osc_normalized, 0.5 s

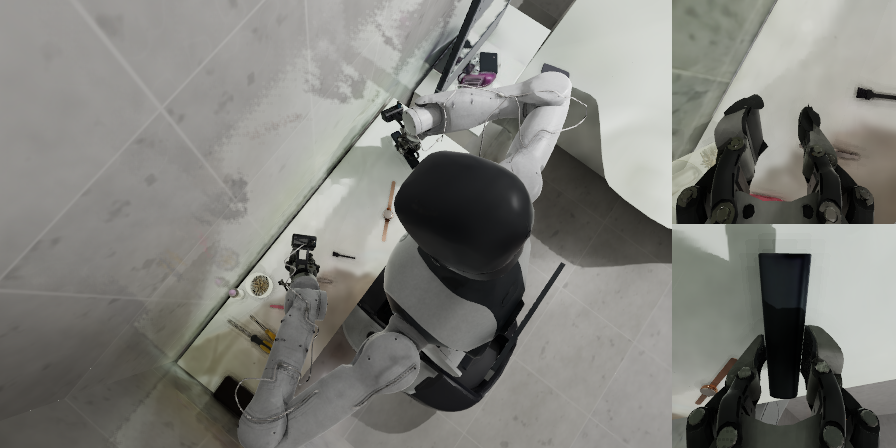R 307 -343 47, 7 1 -100, -40 -92 -4, 34. L 339 164 97, 47 -42 -77, -81 -55 -19, 31. Camera 144 247 1383, 13 -17 -98, -78 -62 0

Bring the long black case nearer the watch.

[-0.023, 0.336, 0.024, 0.000, 0.039, -0.198, 0.67, -0.054, -0.122, -0.084, 0.103, 0.035, -0.079, 0.46]
